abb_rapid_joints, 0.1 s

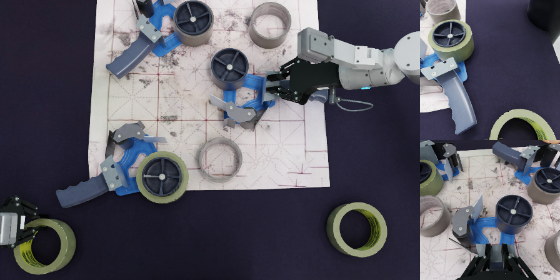R joints 67 56 -93 -85 48 3 45, 431 -108 81, 8 77 -63, 100 -10 1, 16. L joints -73 109 112 -116 -21 -12 -53, 166 329 50, 0 -57 -82, -100 -2 1, 13. Camera 165 2 828, 20 2 -98, 1 -100 -1
T_ROB_R: MoveAbsJ [67.0,55.5,-92.5,-84.9,48.1,2.9,44.6], vmax, fine, tool0;
T_ROB_R: g_MoveTo 15.6;
T_ROB_L: MoveAbsJ [-73.0,109.0,112.0,-115.7,-20.7,-12.3,-53.1], vmax, fine, tool0;
T_ROB_L: g_MoveTo 13.4;

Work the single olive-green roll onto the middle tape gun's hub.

T_ROB_R: MoveAbsJ [66.7,55.4,-92.8,-84.7,48.0,3.1,44.5], vmax, fine, tool0;
T_ROB_R: g_MoveTo 14.8;
T_ROB_L: MoveAbsJ [-75.5,112.1,105.0,-120.6,-25.0,-7.1,-60.4], vmax, fine, tool0;
T_ROB_L: g_MoveTo 0.0;
